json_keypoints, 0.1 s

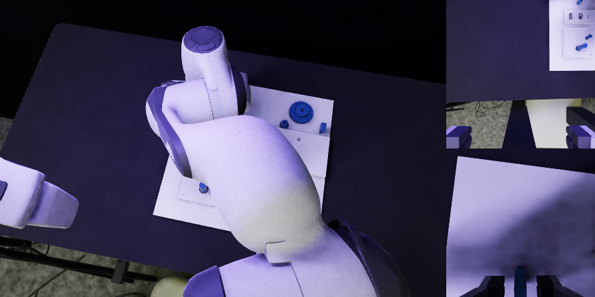R 665 67 32, 0 0 -100, 15 -99 0, 26. L 326 253 314, -1 -1 -100, 1 -100 1, 78. Camera 305 -50 807, 33 7 -94, 22 -98 0
{"right": {"points": [665.1, 67.6, 152.0, 661.7, 90.3, 32.0, 668.8, 44.6, 32.0]}, "left": {"points": [327.2, 254.3, 433.5, 326.0, 204.1, 314.1, 325.3, 301.9, 313.0]}}

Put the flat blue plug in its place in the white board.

{"right": {"points": [665.3, 67.7, 152.2, 661.9, 91.5, 32.2, 669.3, 43.7, 32.2]}, "left": {"points": [327.2, 254.3, 433.5, 326.0, 204.0, 314.1, 325.3, 302.0, 313.0]}}
